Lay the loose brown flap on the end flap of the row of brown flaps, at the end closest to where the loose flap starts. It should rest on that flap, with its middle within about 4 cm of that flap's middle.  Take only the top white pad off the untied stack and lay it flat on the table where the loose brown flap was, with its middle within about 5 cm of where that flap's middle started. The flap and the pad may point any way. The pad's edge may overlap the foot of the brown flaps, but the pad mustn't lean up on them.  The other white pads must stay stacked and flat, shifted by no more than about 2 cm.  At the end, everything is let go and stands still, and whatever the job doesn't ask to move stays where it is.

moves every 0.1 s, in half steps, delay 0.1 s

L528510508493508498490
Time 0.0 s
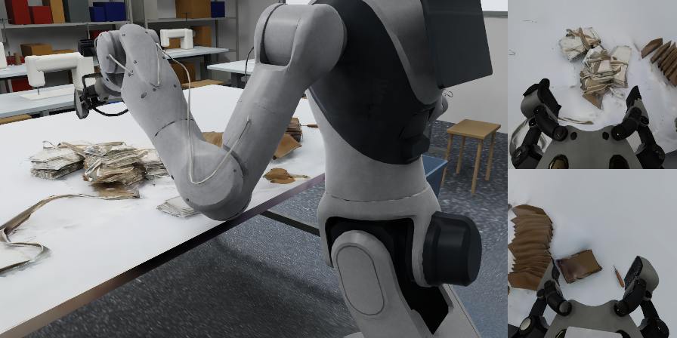C520 R529565637430564532544503590122e628577582 L418562508455556569584500555121e490571419

L554522517485514497490
L568526524482518497493e480460459
L541516514487512498500e480452452
L542522509486512499489
L556526515483514496489
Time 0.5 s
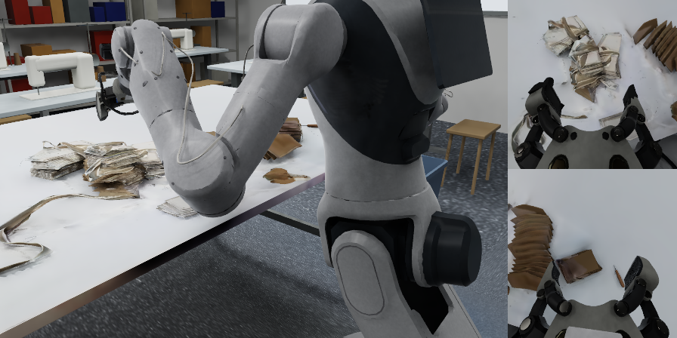C520 R529565637430564532544503590122e628577582 L429565511463564567589504545110e487564413

L571530521480518496493e468448475
L541512514489512499500e471442467
L540518510486512499489
L556526515483516496489
L569526522483520496493e459448498
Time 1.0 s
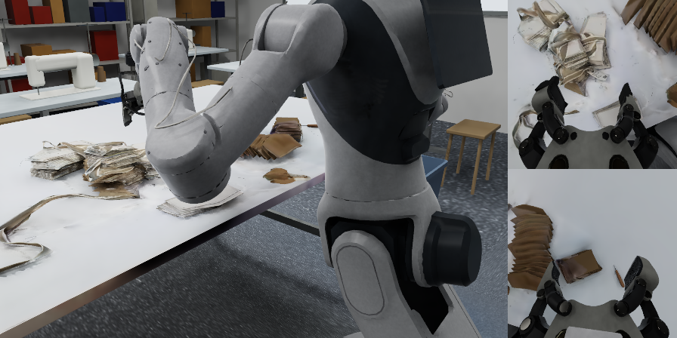C520 R529565637430564532544503590122e628577582 L442571515472574562594507534095e481555409

L540512513490510498500e467442489
L539514509486510499490
L554522517483516499490
L568524524482520497493e462484535
L540512516490512498500e470470518
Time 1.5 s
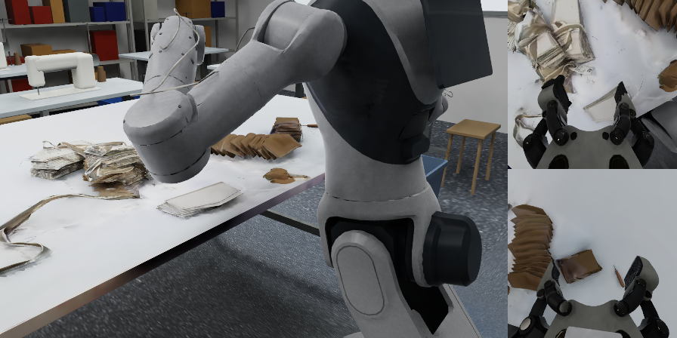C520 R529565637430564532544503590122e628577582 L458577520484583553598507519081e472548413

L537512513489512499489
L553520515485514497489
L569522525483518496493e471510559
L541510517492512499500e475486532
L539512514490512501489
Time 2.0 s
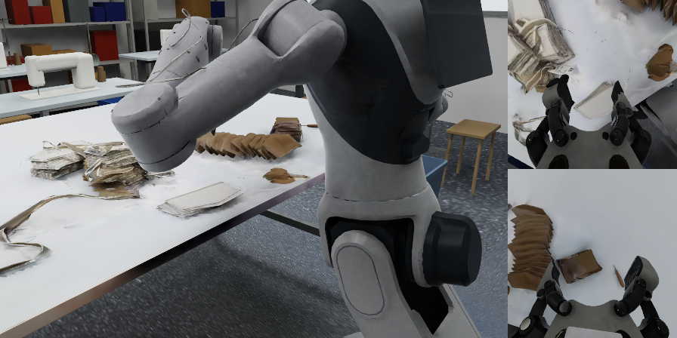C520 R529565637430564532544503590122e628577582 L469581523491589545600507506071e465547423

L553520515485514497489
L571524524482518494493e460464564
L537514513489512499500e469456537
L535514513490512501489
L550520515485514497490
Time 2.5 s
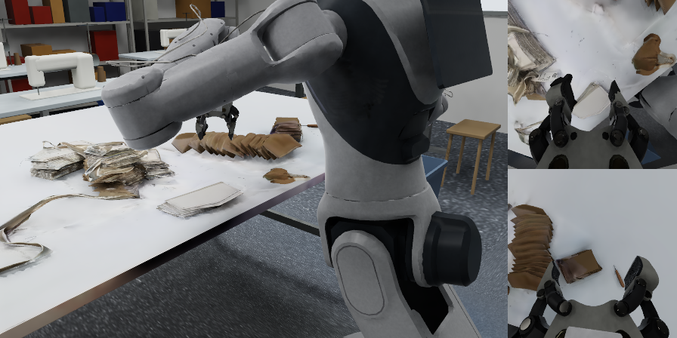C520 R529565637430564532544503590122e628577582 L481585526497593535600505495059e459542433

L568524521480518496494e471464583
L537514513489510499500e478460551
L535514513490512501489
L550522515483516499489
L565526520480518496493e495476592
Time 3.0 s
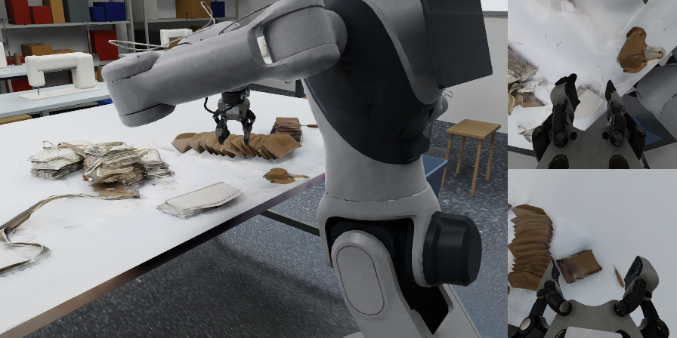C520 R529565637430564532544503590122e628577582 L495591530504598521598500481042e455537450

L561530519482518497491
L555534518483516499492
L553536515483516499495
L532522509489510499500e506476550
L521522506492506499500e502474536
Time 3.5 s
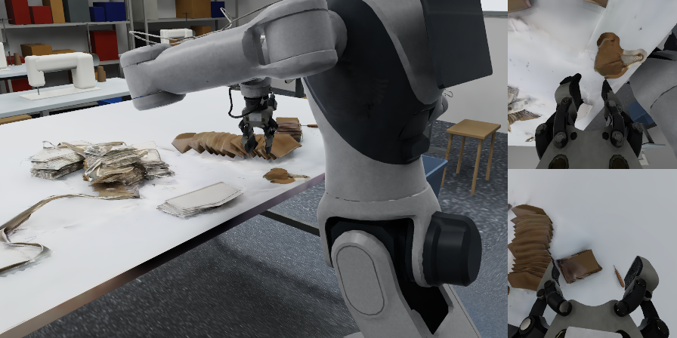C520 R529565637430564532544503590122e628577582 L508598534508599507595494469034e456535468

L514526507493506501500
L517528504493506498500
L515524503494504500500e505480527
L514520501494504500500e502470527
L504514502
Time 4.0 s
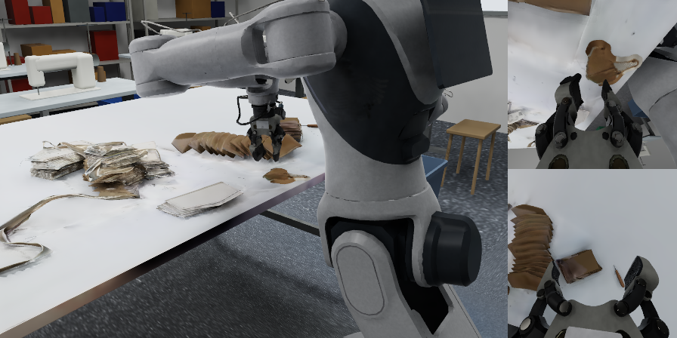C520 R529565637430564532544503590122e628577582 L513604535510600501593491465034e458532476

L504512502497502500500
L507512502497504500500e504474520
L510514502e504464523
L501510502497504503500
L500508500
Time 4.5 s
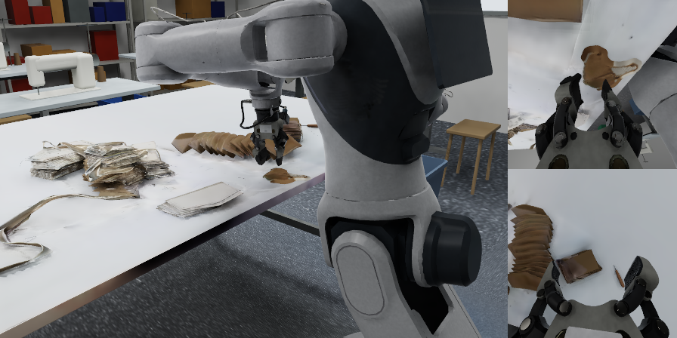C520 R529565637430564532544503590122e628577582 L515607536510600499592491462034e459526481

hold
Le501484507
Le500484506
hold
hold
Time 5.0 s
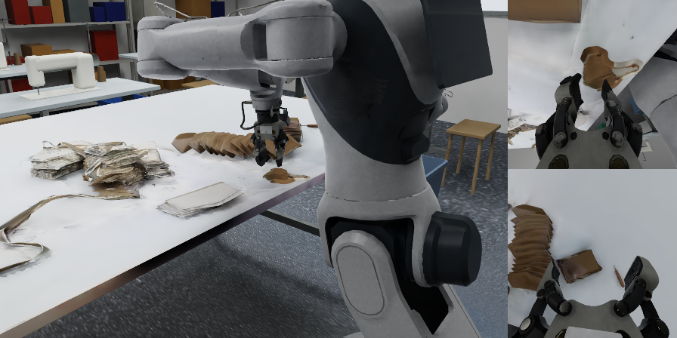C520 R529565637430564532544503590122e628577582 L515607536509600498592491462034e459524482

hold
hold
L498504504
L494504508
L494504505500502500500
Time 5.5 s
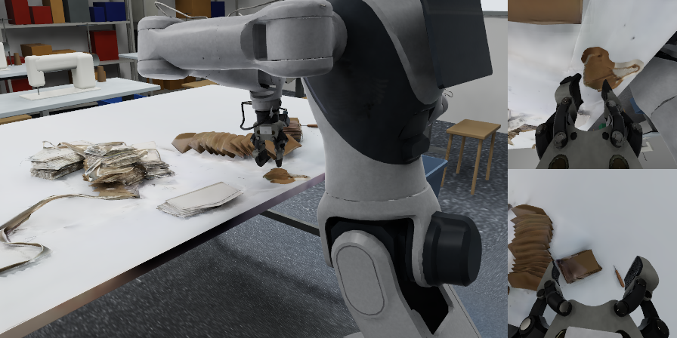C520 R529565637430564532544503590122e628577582 L514608537509600498592491461034e459524482

L494506505e503474510
L492506507e503470513
L487504506500502503500
L495506504
L498508501
